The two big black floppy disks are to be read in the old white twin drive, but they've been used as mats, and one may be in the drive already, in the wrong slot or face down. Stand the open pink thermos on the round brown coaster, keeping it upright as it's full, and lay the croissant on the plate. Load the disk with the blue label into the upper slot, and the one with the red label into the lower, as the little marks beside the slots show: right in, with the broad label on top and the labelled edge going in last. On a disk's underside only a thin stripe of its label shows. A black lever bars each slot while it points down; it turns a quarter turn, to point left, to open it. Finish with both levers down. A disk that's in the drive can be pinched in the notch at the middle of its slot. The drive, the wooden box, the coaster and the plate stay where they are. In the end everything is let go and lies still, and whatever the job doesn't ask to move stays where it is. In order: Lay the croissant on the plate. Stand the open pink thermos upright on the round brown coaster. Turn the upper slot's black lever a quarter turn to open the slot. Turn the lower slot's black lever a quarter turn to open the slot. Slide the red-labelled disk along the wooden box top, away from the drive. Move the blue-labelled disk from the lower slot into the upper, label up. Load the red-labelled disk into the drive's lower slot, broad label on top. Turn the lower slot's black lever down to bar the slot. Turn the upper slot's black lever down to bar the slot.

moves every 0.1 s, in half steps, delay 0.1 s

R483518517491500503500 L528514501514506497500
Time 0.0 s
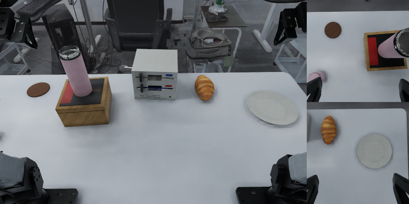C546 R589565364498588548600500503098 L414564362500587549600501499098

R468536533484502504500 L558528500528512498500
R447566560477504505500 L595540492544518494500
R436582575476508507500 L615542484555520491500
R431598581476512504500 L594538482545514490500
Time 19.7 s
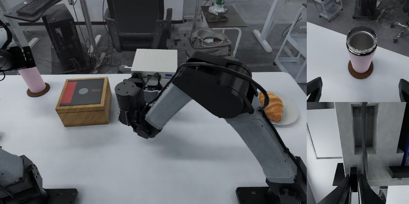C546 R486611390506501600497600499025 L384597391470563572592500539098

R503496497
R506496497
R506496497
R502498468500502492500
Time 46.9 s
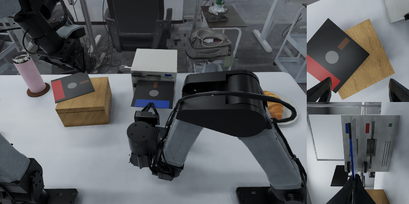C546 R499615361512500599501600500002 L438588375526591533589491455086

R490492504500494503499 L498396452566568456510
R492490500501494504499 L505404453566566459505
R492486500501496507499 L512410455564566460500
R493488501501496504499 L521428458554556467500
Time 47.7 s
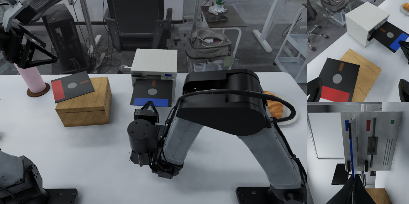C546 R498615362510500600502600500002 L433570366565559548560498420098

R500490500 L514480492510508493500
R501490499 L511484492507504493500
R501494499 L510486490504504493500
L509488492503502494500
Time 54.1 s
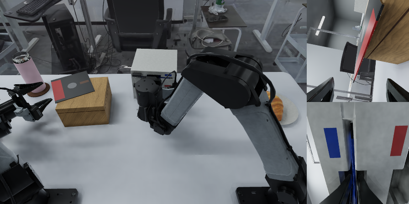C546 R501614396510502600500600498010 L407618379568502573510599488067

R497504439 L521492513524512525500
R502500421499498496500 L528490515517512517500
R513498413496498490500 L528488515514512512500
R549464427491488470517 L525484515513512510500
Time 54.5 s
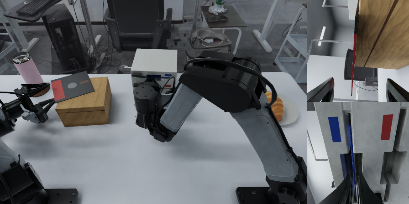C546 R499614387506502600501600498011 L412619380573502568503600494067

R577432445485476453517 L521486513510510507500
R594410457484462437526 L511490512507506504500
R594408465486452433519 L501490510507502504500
R588426465487444426531 L494494508
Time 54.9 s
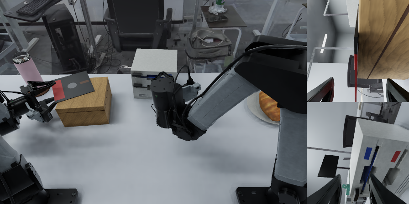C546 R515600380494512599528595490046 L416618381577501564499600499066

R580442462490436421523 L494496508
R573450460494432419527 L494496508
R567454457497426419517 L493496507
R559462454503422419516 L494496506
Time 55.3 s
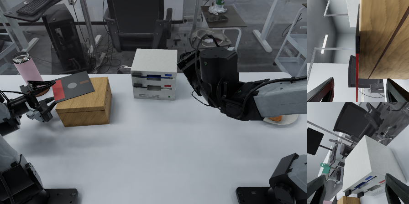C546 R533588377477527593564576494085 L415618382577501564500600498066

R552456456509418422509 L496498504
R543440458516412427507 L497498503
R543436458520408428500
R540440458525402431500
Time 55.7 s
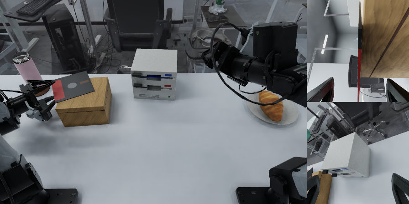C546 R550582372462544581587548515097 L415617382577501564500600498066

R539444457530398433500
R530450460534400440500
R528456465536402446500
R517466475536416457500
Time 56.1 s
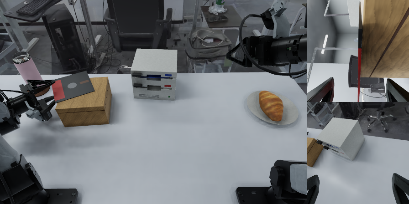C546 R562575366447557563583524550097 L415617382577501564500600498066

R513468488539430463500
R499478493533450477500
R494488497524468485500
R490498496513480493500
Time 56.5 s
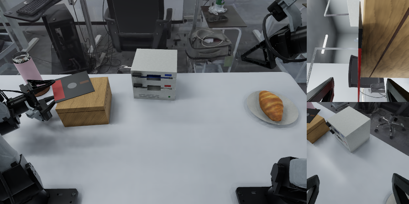C546 R565571365439556556569504572097 L415617382577501564500600499066

R492504497504488499500
R493506498501492501500
R496508499
R496506499
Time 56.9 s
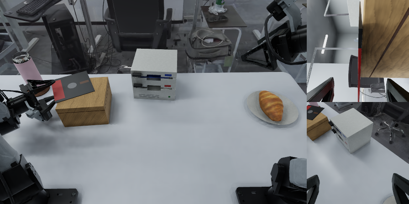C546 R564570365437555555566500575097 L415617382577501564500600499066

R497508497
R497506497
R497506497
R499506499
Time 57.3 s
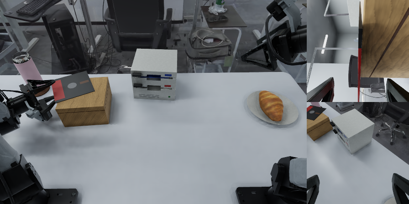C546 R564570365436555554565501576097 L415617382577501564500600499066

R499506499
R499506499
R499506499
R499506499
R499506499
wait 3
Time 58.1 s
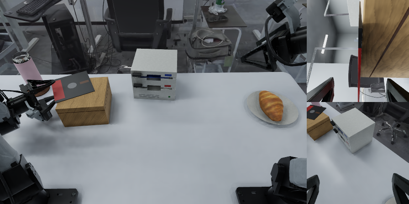C546 R564571364436555554565501576097 L415617382576501564500600499066

hold
L500500500500500500460
L500500500500500500460
L500500500500500500460
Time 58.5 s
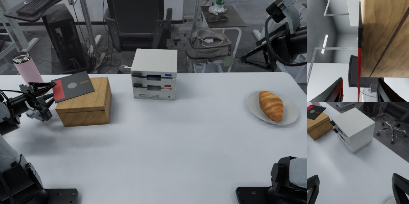C546 R564571364436555554565502576097 L415617382576501564500600499027

L500500500500500500473
L500500500500500500490
hold
hold
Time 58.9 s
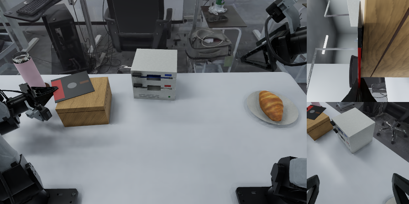C546 R564571364436555554565502576097 L415617382577501564499600500002

hold
L501472499
L503442497
L528408492499494504499
L554390484501488507499
L588394473508480517499
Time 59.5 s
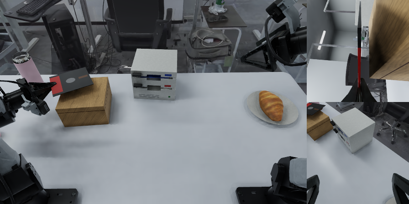C546 R564571364436555554565502576097 L419606381575503566502600494002

L601418472503470514499
L604440469496462510499
L598448472497456508499
L590460472497452506499
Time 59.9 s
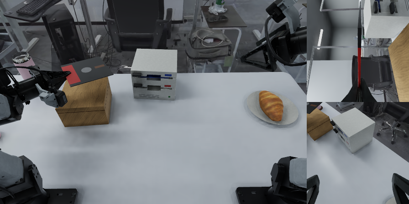C546 R564571364436555554565502576097 L441593373569509572495600492002

L583468473499446504499
L575478475499440501499
L566484476500434500499
L554494478501426499499
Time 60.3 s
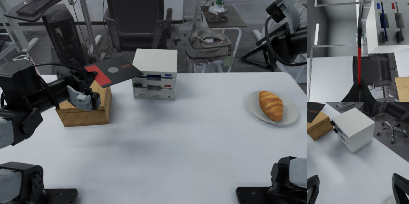C546 R564571364436555554565502576097 L466588363561511579492599492002

L541500480501418499499
L540504478506412497499
L544502474509410495499
L543498473514408492499
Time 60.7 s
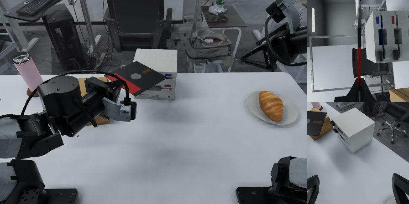C546 R564571364436555554565502576097 L483592356541513590491599490002

L533504471517408489499
L514526483516416490499
L506550489510428493499
L493570498507446496499
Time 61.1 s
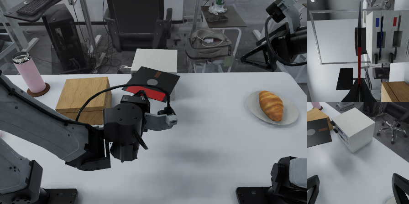C546 R564571364436555554565502576097 L494599352506505600493600496002

L493572504507462490499
L494578508504474496499
L497582511500482503499
L501578513501488501499
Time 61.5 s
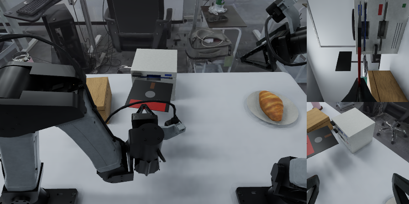C546 R564571364436555554565502576097 L494613352492502600495600498002

L501574516501490496499
L500566517500490500499
L497554517500492500499
L500526511502494493499
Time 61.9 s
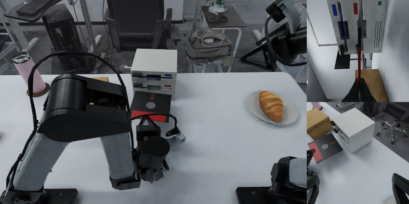C546 R564571364436555554565502576097 L495625354488502599496600498002

L498512507501496496499
L499500504501496496499
L499500504
L497502506
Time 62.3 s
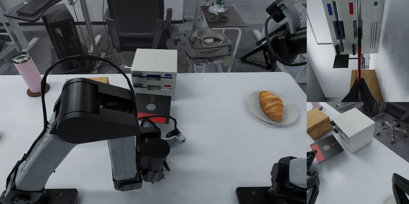C546 R564571364436555554565502576097 L495626355488502599497600498002

L497502506
L496502504
hold
hold
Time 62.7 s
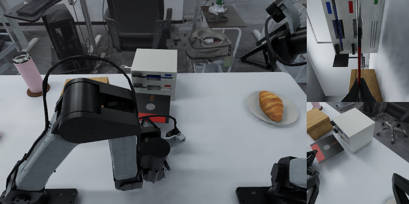C546 R564571364436555554565502576097 L494626355487502599497600498002

hold
hold
L505498509500498497499
L510496519500496494499
L509494524500498494499
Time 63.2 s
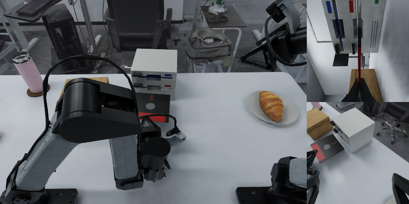C546 R564571364436555554566502576097 L495626356485502599497600498002

L507492524500500492499
L508492523500502494499
L511492523500504494499
L511492514500506494499
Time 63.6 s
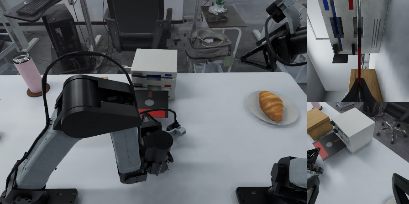C546 R564571364436555554566502576097 L494626360481502598499600498002

L510494507500508497499
L511494503499508499499
L510496502499506499499
L508496500
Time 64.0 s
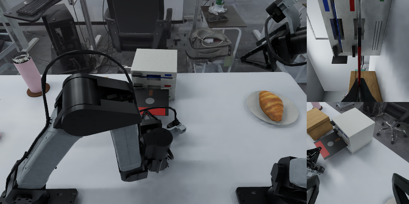C546 R564571364436555554566502576097 L495626361482502598498600497002

L508490500500506494499
L507490502500504494499
L506490500
L503490500
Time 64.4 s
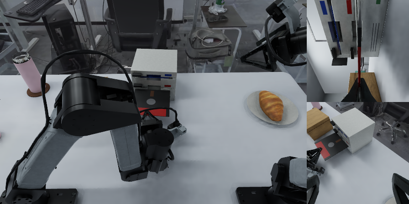C546 R564571364436555554566502576097 L496626361484503599498600497002

L501490499
L500496500
hold
hold
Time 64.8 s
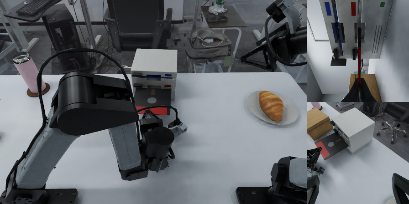C546 R564571364436555554566502576097 L496625361485503599501600498002

hold
L500500503
L501498510
L501498516
L502498520
L505498520
L507498524
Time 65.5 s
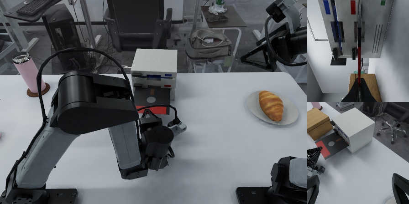C546 R564571364436555554566502576097 L495625362484503599501600497002

L507498524
L505498523
L505498520
L507500519
L507500519
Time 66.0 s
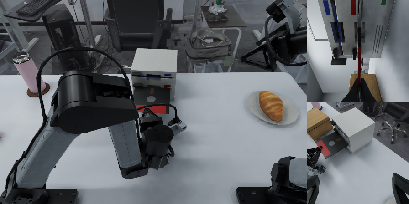C546 R564571364436555554566502576097 L495625363484503599500600497002

L507500519
L507498519
L507498519
L505500511499504501499
L506500503
L504500496500506500499
L504500490500506497499
L503500492500506500499
L502502493
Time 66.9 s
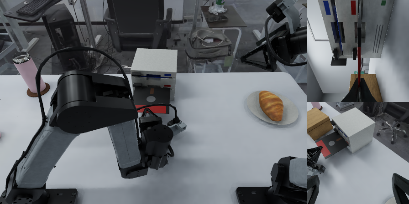C546 R564571364436555554566502576097 L495625363484503599500600497002

L501502496
L501500496
L500500494
L500500494
L501500496
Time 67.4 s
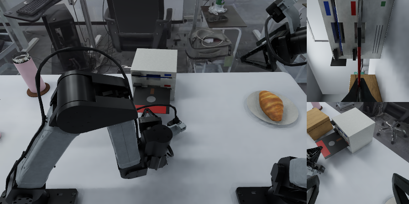C546 R564571364436555554566502576097 L495625363485503599501600497002

L501500496
hold
hold
hold
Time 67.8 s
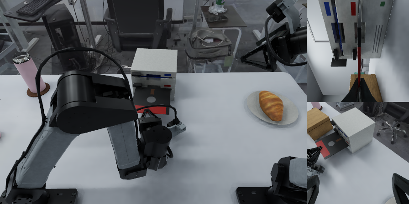C546 R564571364436555554566502576097 L495625362486503599500600497002

hold
hold
L501500501500502500499
L504500501
L504500507
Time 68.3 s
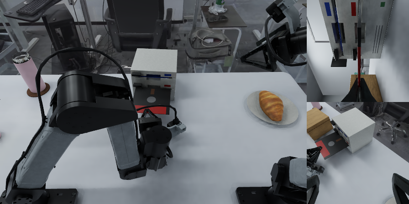C546 R564571364436555554566502576097 L495625362486503599500600497002

L503500511
L504500516
L504500518
L504500521499500499499
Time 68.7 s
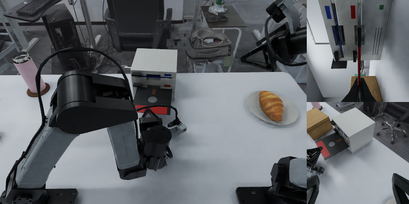C546 R564571364436555554566502576097 L496625362488503599499600497002

L502500523
L504498521
L502498520
L502498520
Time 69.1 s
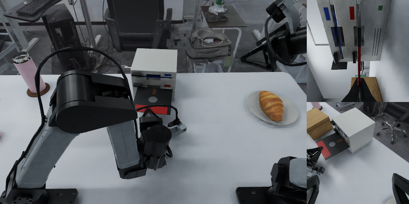C546 R564571364436555554566502576097 L496625363488503599498600496002

L502498520
L502498520
L502498520
L502498520
L502498520
L501500504501494496499
L502502487503490494499
L499502476504488496499
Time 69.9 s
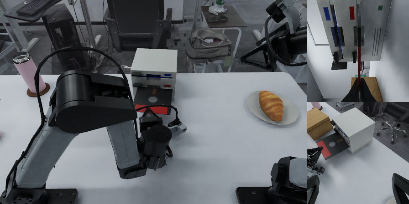C546 R564571364436555554566502576097 L496625363488503599498600496002

L498504466506484494499
L495508472503486497499
L492514483500488503499
L490516498500490503499
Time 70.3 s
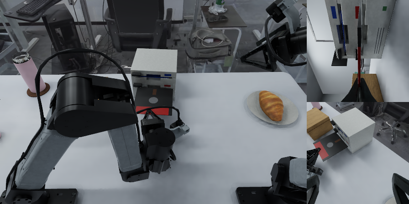C546 R564571364436555554566502576097 L497624360484502599498600497002

L494508506501492496499
L498506510501494496499
L497506511501494499499
L496508510501494499499
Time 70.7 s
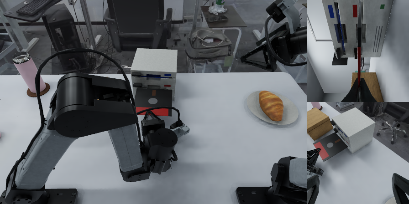C546 R564571364436555554566502576097 L497624360483502599501600498002

L498512507
L499516504499496504499
L497516503
L497516503
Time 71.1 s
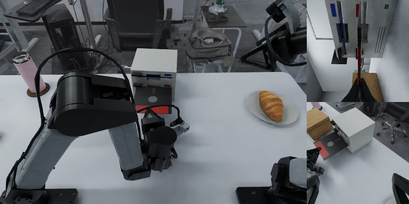C546 R564571364436555554566502576097 L497624361483502598500600498002

L497512503
L499512501
L494514500
L494510500
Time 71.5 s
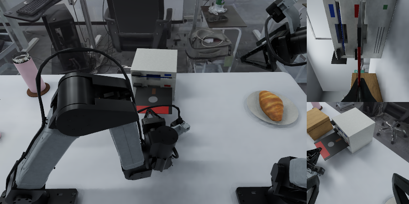C546 R564571364436555554566502576097 L497624361482502598501600498002

L496506499
hold
hold
hold
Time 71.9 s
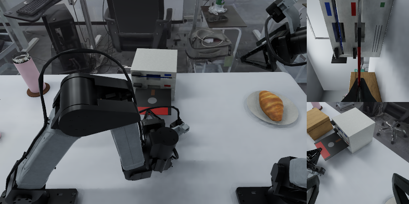C546 R564571364436555554566502576097 L497625361481502598501600498002

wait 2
L501500504
L503498509
L504498513
L505498514
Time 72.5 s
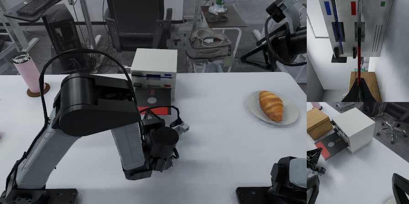C546 R564571364436555554566502576097 L497625362480502598501600498002

L505498514497504503499
L505498517497506503499
L505494517499508499499
L502494520499508501499
